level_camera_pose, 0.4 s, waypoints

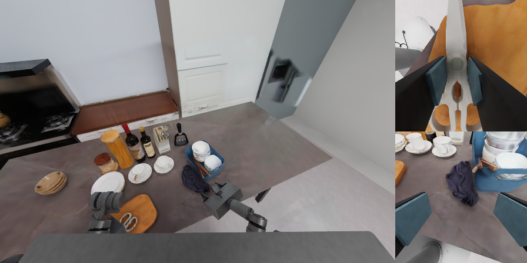R 56 676 309, -46 64 62, 80 0 60, 82. L -381 750 135, -10 98 -19, -88 1 47, 26. Base. Camera 798, -1 66 75, 100 1 0
R514669327454564562580500560082 L405687284490598481412501547026 B500500500

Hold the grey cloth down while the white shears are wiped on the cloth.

L405682284490598481412500547000
